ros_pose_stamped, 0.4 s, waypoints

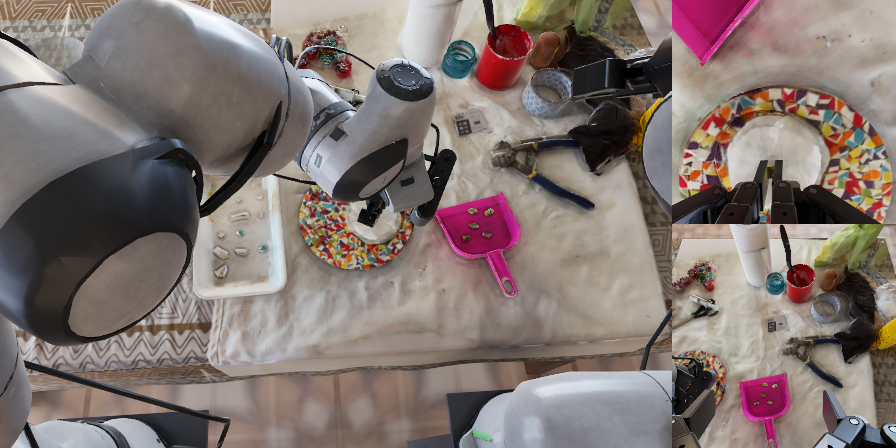R 350 -344 400, 48 2 -87, 1 -100 -1, 88. L 384 -113 40, -1 1 -100, -89 46 1, 9. Camera -3 -2 863, 41 -5 -91, -6 -100 2
right_pose: {position: {x: 0.3496, y: -0.3439, z: 0.3995}, orientation: {x: -0.968, y: -0.001, z: -0.250, w: 0.008}}
right_gripper: {position: 0.0884}
left_pose: {position: {x: 0.3838, y: -0.1127, z: 0.0397}, orientation: {x: 0.518, y: -0.855, z: -0.006, w: 0.001}}
left_gripper: {position: 0.0086}

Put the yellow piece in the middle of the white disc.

left_pose: {position: {x: 0.3844, y: -0.1137, z: 0.0381}, orientation: {x: 0.517, y: -0.856, z: -0.005, w: 0.001}}
left_gripper: {position: 0.0023}
